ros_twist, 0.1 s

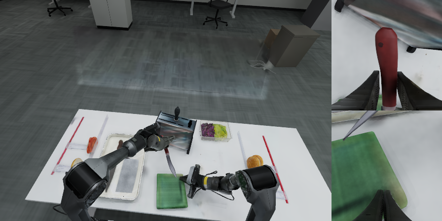R 241 -71 36, 26 78 -56, 95 -30 1, 0. L 359 32 156, 36 -35 -86, 25 -86 45, 19. Camera -57 24 897, 66 2 -75, 6 -100 3

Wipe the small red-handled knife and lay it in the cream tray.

right_twist: {linear: {x: 0.000, y: 0.000, z: 0.000}, angular: {x: 0.00, y: -0.02, z: 0.03}}
right_gripper: {position: 0.000}
left_twist: {linear: {x: -0.086, y: 0.003, z: -0.153}, angular: {x: 0.47, y: 0.87, z: 0.42}}
left_gripper: {position: 0.000}
